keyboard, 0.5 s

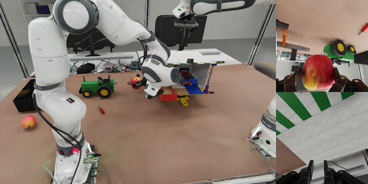R 320 241 1101, 19 87 46, -93 1 36, 22. L 2 501 904, -49 52 70, -81 2 -58, 68. Camera 723, 0 53 85, 100 -1 0

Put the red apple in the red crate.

L> d128 r27 w25 e20 x39
